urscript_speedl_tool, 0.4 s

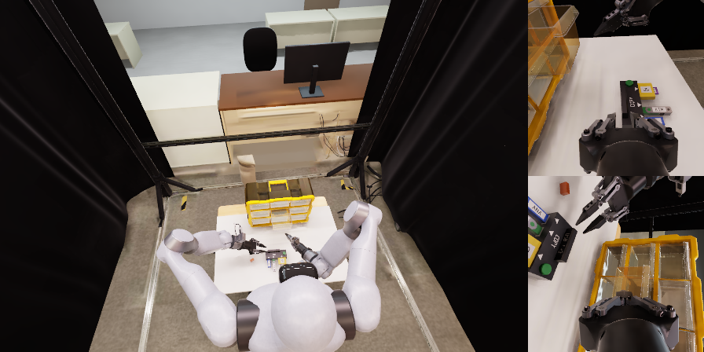R 93 1219 548, -53 36 77, -20 -93 31, 0. L -31 1316 495, 76 64 5, 7 0 -100, 27. Camera 1383, -2 78 63, 100 3 0

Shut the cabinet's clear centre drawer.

speedl(in_tool([-0.016, 0.013, 0.024, -0.01, 0.01, -0.02]), a=5) # right
rq_move(255) # right
speedl(in_tool([0.000, 0.000, 0.000, 0.00, 0.00, 0.00]), a=5) # left
rq_move(179) # left
